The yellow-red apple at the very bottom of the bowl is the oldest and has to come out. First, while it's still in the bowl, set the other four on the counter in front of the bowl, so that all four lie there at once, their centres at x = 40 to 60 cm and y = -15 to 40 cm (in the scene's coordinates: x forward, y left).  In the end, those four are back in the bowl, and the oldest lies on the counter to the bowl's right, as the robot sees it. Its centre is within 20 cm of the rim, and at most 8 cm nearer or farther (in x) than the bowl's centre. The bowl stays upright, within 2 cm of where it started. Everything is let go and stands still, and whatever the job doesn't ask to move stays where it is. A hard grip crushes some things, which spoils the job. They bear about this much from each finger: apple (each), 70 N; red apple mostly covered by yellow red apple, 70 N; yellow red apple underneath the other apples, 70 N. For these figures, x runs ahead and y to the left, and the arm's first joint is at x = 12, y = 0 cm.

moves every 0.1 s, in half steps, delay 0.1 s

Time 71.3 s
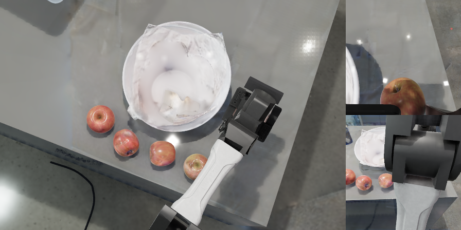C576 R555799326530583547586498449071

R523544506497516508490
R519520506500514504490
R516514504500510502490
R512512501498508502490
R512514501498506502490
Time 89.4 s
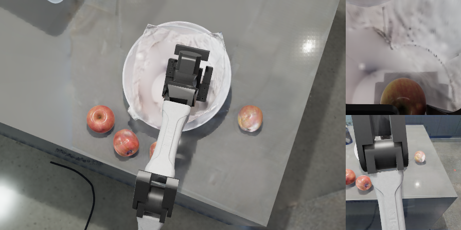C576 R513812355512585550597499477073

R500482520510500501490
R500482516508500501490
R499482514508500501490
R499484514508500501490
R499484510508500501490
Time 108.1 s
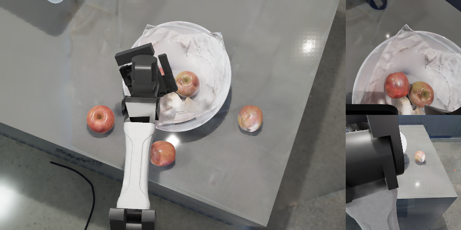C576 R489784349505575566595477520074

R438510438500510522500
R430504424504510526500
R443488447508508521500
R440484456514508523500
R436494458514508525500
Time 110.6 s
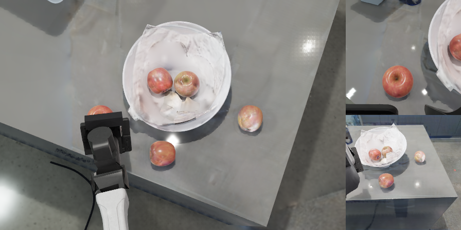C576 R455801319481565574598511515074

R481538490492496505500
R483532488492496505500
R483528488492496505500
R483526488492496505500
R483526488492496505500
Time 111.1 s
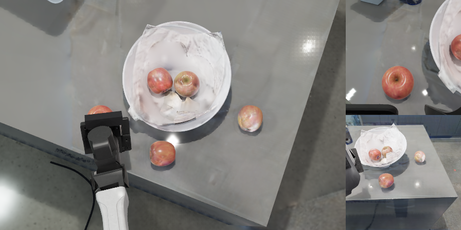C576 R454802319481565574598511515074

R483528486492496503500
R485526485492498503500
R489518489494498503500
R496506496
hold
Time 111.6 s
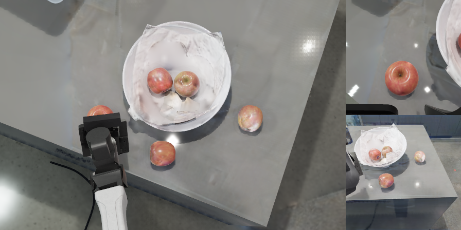C576 R452806317479567571598514516074

hold
hold
R496514518
R489526533
R487526535
R487518537
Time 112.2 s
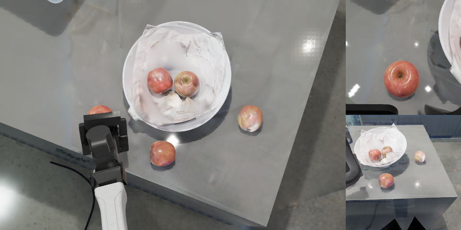C576 R451812319479570568598514516074

R484498544508500501500
R483488550512500501500
R486484542510500501500
R489486535510500501500
R491488531508502501500
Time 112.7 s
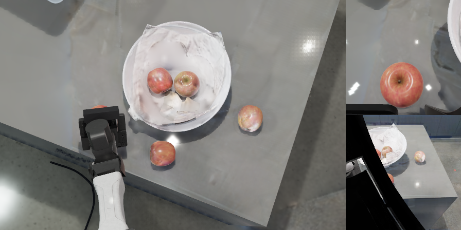C576 R450815323479569569598514516074

R491492531508502499500
R491492531506500499500
R493488527506500499500
R495486527508500499500
R495486527508500499500
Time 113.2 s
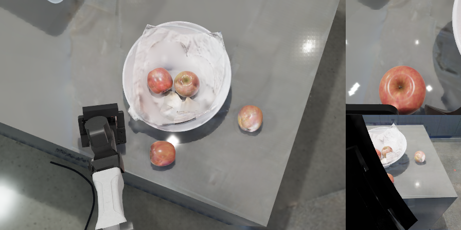C576 R449817326478569569598514516074

R494488525506500499500
R496486520
R496482518506500499500
R498482516506500499500
R498482516506500499500
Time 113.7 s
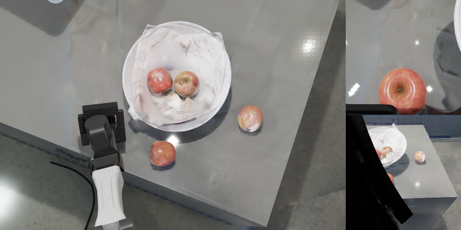C576 R448818327478569569598514516074

R498482516506500499500
R497484514
R499490508
R500496504
hold
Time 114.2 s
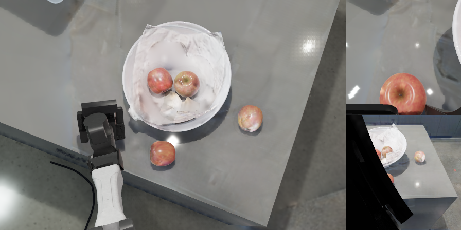C576 R448815329478567571598515517074

hold
hold
R500502500500500500481
R500502500500500500481
R502502500500500500483
R502502500500502500484
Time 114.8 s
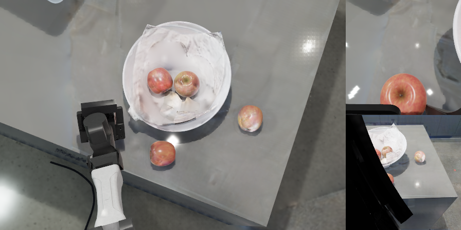C576 R448815329478567571598514517071

R502502500500502500484
R502502500500502500484
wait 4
R502470500500500498490
R504440500
R506394499495496492490
R508354501495492488490
R514322503496490484490
R514360495499490488490
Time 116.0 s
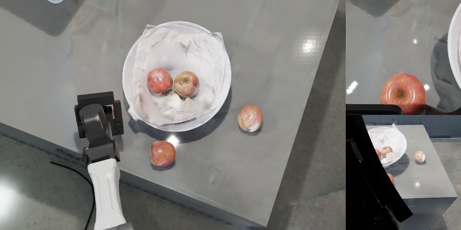C576 R448801332481571568598510517069

R524370480493490485490
R541386468484490481490
R555374471480490476490
R583376488494496476490
R608398490502500478490
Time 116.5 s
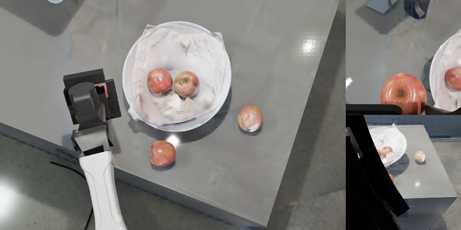C576 R451776335483572567598503521069

R617452483498504478490
R613482485496506478490
R602488492500504482490
R564482498503500488490
R560494502501500488490
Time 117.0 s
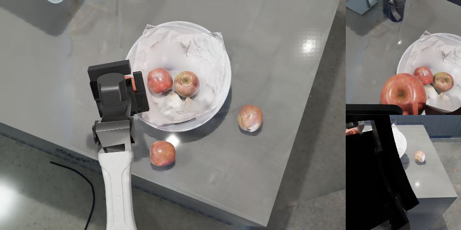C576 R473769336496573568598491515069

R561510506497500488490
R573524509493502487490
R561522508493500491490
R555532507491500491490
R545540506489496491490
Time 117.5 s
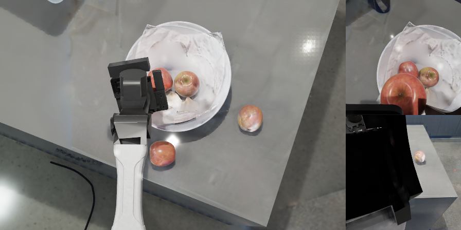C576 R485775337503577564598486512069

R543548504487496491490
R541566504481494494490
R538574500479494494490
R526556500484494498490
R516548496484494498490
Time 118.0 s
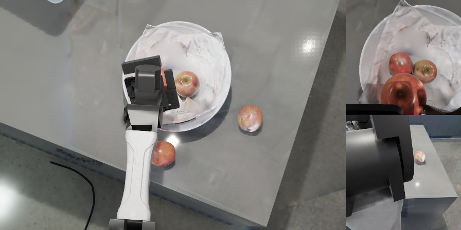C576 R493789339507584553597483515069

R510538495486494499490
R507526493490494501490
R507524493490496501490
R507518493492498501490
R505516493492498503490
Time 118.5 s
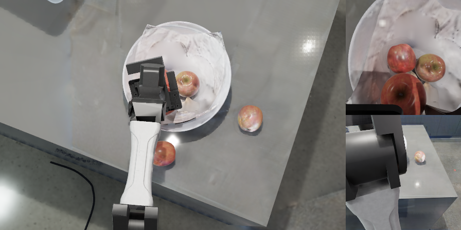C576 R494797339506588547597484517069

R505516493492498503490
R505512491492498503490
R505508493492498503490
R505500493
R504498496
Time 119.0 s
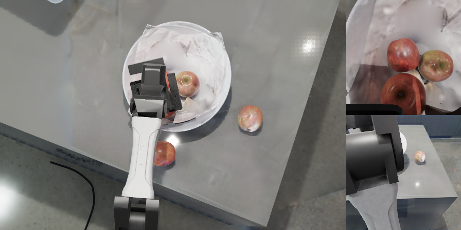C576 R494803338506591541597485518069

R504498496496498502490
R504500496
R504498496
R503496492
R501494492
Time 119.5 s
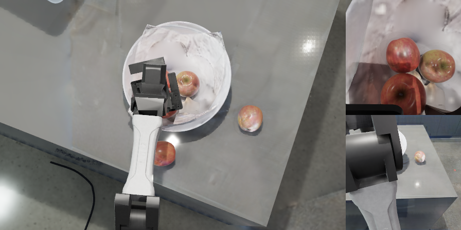C576 R494803339506591541597485518069

R501494492
R501494492
R501494492
R501496492
R499496494
R500498496
R498498496
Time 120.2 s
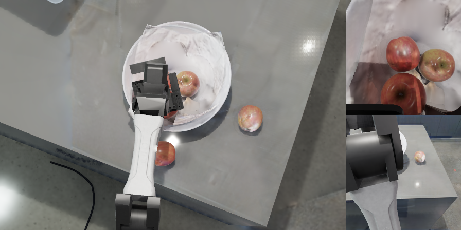C576 R495803338505591540597486519069

hold
hold
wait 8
R500498498500500500514
R500498498500500500506
R500498498500500500506
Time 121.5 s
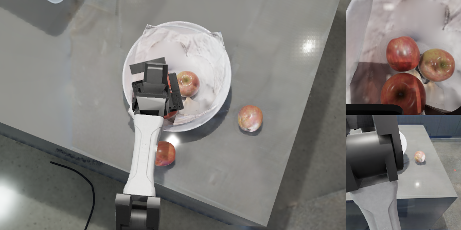C576 R495803338505592539597486519073

hold
R501496506
R501496508
R500472502504502502500
R499448494
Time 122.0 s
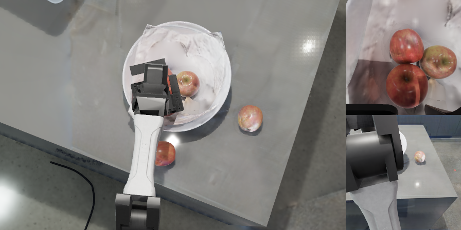C576 R495803337505592538597487519074

R497414472505510506500
R495388450505516508500
R493400422503522510500
R491420406501526512500
R491450402499526512500
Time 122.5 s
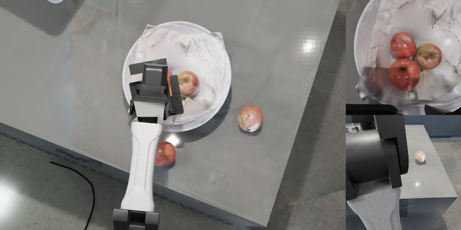C576 R494785330506590543599488512074

R490496400495526515500
R493526404493526515500
R491540410495526515500
R493544428501524512500
R493544444507522509500
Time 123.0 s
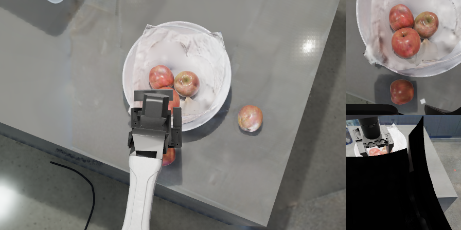C576 R493788308505593537600495497074

R496542458509520509500
R498532478509516507500
R499530492511514505500
R498530500511510505500
R500532496508508503500
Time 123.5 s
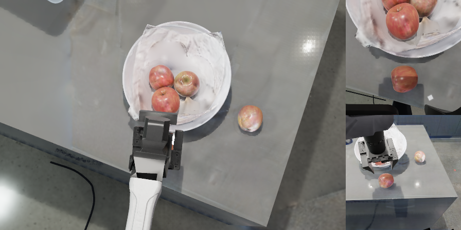C576 R492795299505592538599499489074

R500526498506508503500
R500520500506506503500
R500518504506506501500
R501518506506504501500
R501520506504504502500
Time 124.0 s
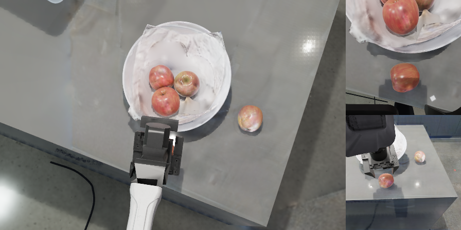C576 R492799298505592538599500487074

R501520506
R501518506
R503512506
R500508504
R500506504
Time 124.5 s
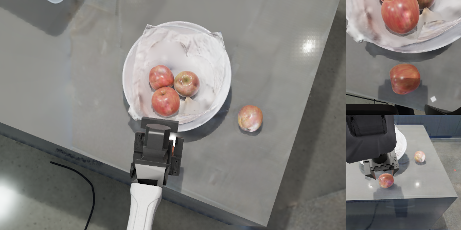C576 R492801298506592539599500487074

R500508502
R500508502
R500506500
hold
hold
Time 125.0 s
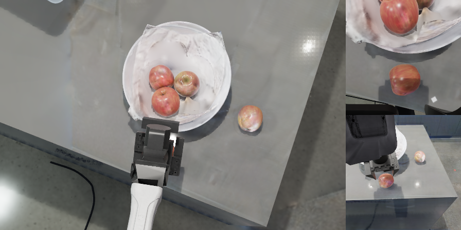C576 R492802298506592540599500485074

hold
hold
hold
R507526509
R512546519
R512548519
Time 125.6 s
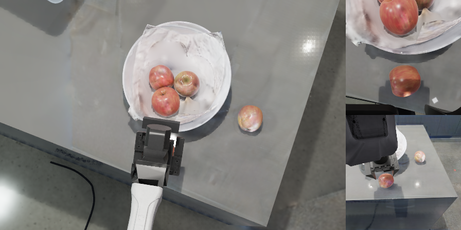C576 R493804299506591541599501484074

R510550525
R507546527
R506544526
R506536520
R506532516
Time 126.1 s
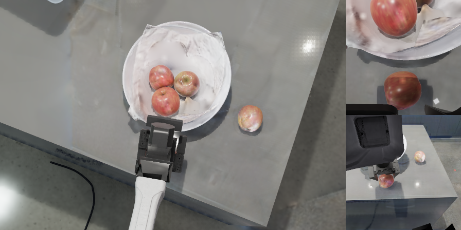C576 R494811302506591541599501484074

R505530514
R503532512
R503534510
R503530508
R503528508
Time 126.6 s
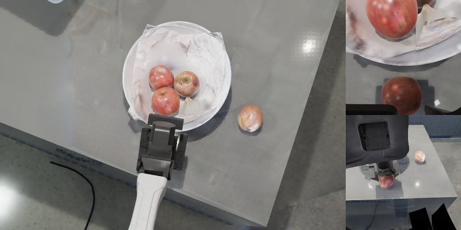C576 R495815304506591542599501483074

R503528508
R501526506
R500522502496496498500
R500518500496496498500
R500516498496496498500
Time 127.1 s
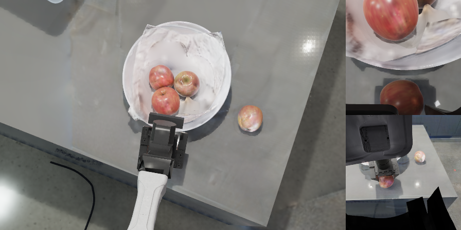C576 R495816305506591542599501483074

R500514498494496499500
R500514498494496499500
R500514498496496498500
R500508500
hold
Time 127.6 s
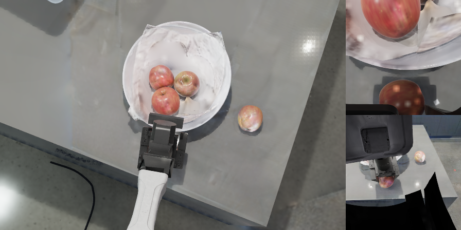C576 R495818305505591541599501485074

hold
hold
hold
R500500502500500500481
R502500500500500500481
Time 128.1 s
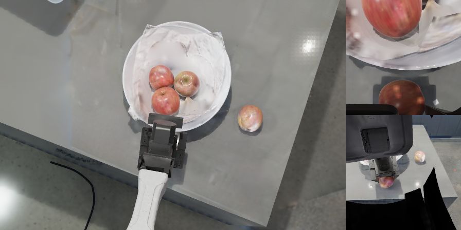C576 R495818305505591540599501485072

R502500500500502500483
R502500500500502500484
R500500500500500500484
R502500500500500500484
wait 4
R500470502
R500440502
R503396506
R505358514504498498490
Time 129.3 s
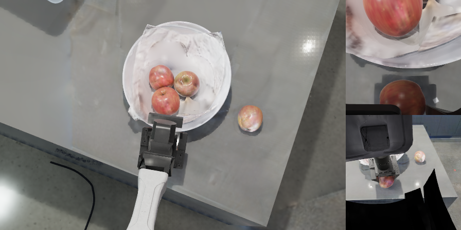C576 R495816305504592539599501486071

R507340515508498495490
R509340509510496495490
R515348505515498493490
R521356508521498490490
R533366525531500487490
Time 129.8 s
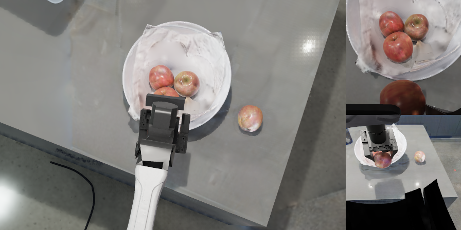C576 R497785313507587549599499488071

R542368544539502486490
R548394558535504487490
R551420569529504487490
R550444580523504488490
R548482580511504491490
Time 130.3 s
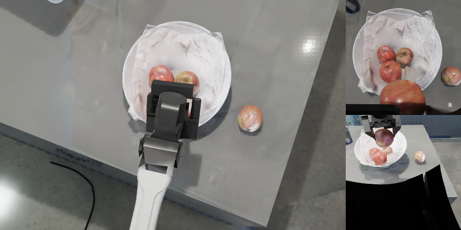C576 R505769324513577563599495486071

R547502576505504493490
R547512572503502494490
R542526558500502496490
R535536547498500496490
R526534536498500496490
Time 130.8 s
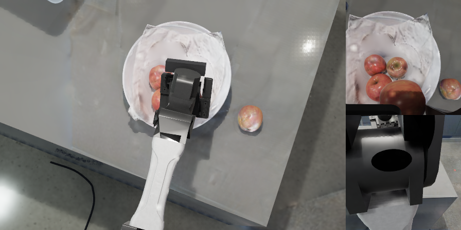C576 R513779336514581557599493485071

R519538530496500498490
R517538527494500499490
R514516525
R514514519500500498490
R513510513500500498490
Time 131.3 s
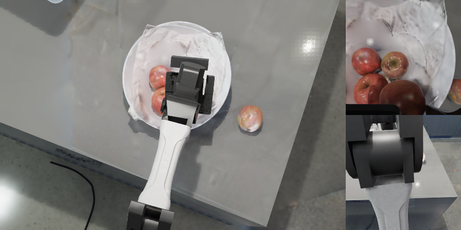C576 R514792339512587549599493487071

R513500513
R511502513500502498490
R511502513500502500490
R509500511
R509500505500502500490
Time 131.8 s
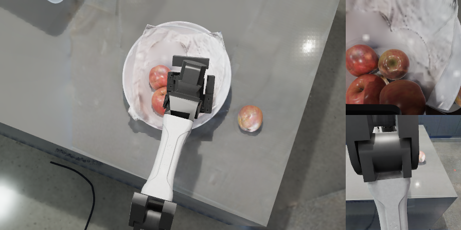C576 R515798340512589545599493488071

R506498503500502500490
R506500503498502500490
R504498504
R502496502498500500490
R500498502
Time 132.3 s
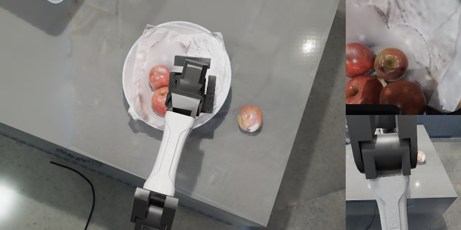C576 R516802340512590542599493487071

R498494502
R498492502
R498488502
R498488502
R498488502
R498488502
R498488502
R498488502
R498490502
R500490502
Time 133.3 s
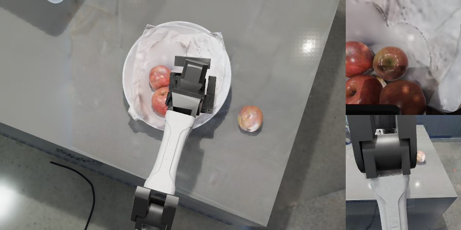C576 R516802340512590541599492487071

R500490502
R500492502
R500494502
R500494500
R500496500
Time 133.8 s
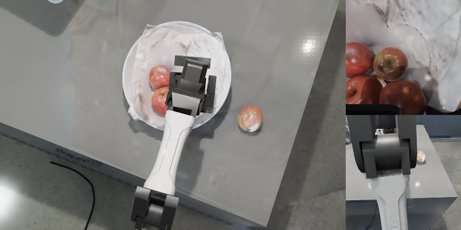C576 R516802340512590542599492487071

R500496500
R500496500
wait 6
R500496500500500500514
hold
hold
hold
R498506496
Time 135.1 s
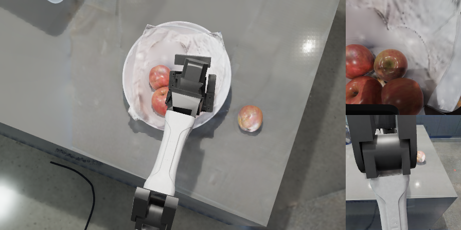C576 R516800341513590543599492487073

R498508496
R495482486500502502500
R492456479502504502500
R482420454512508503500
R472392434524514504500
R459388409533516505500
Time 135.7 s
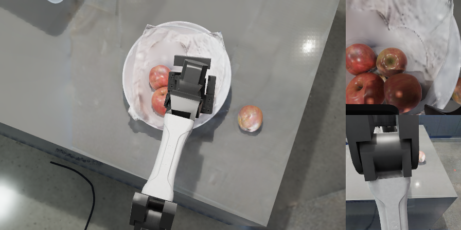C576 R514792335513588546599493485073

R455400406539518504500
R463444429531514505500
R472480458521510506500
R484508483511506505500
R485522491505504506500
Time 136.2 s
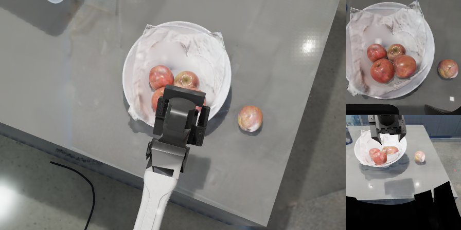C576 R508774318517577561597498476073

R487520489
R487512489
R487508491
R485512489
R485518489
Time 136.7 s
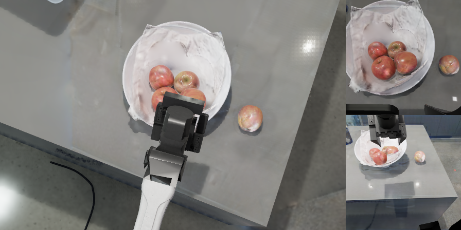C576 R507775315516577562597500475073

R485520489
R489518495
R494514501
R494514503
R494514503
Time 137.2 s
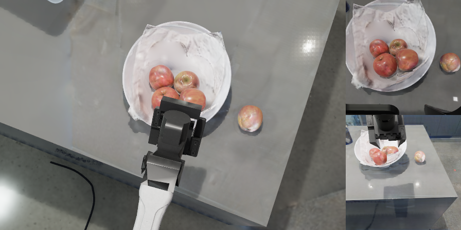C576 R506776313516577562597500475073

R496514502
R496514502
R496512502
R496508502
R498506502
R500504502
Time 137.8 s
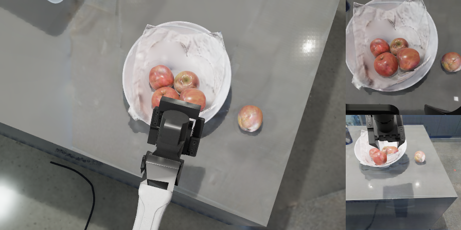C576 R505777314515577562597501475073

hold
hold
hold
hold
hold
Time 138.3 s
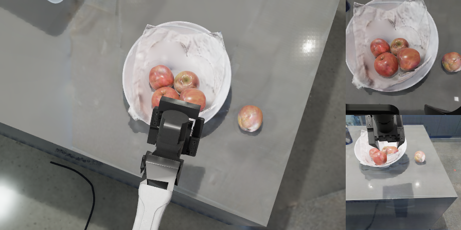C576 R505777314515577562597501475073

hold
hold
hold
hold
hold
